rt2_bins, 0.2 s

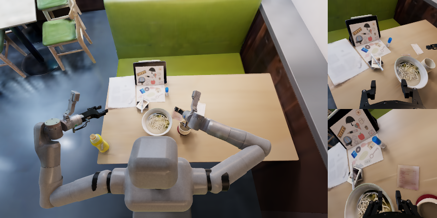R 448 -120 197, 65 26 -71, -16 -87 -46, 27. L 382 314 337, 63 -60 -48, -54 -79 29, 51. Camera -88 -23 1238, 46 0 -89, -1 -100 0

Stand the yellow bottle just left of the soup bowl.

0 128 128 128 128 128 128 154 93 153 120 161 129 121 51
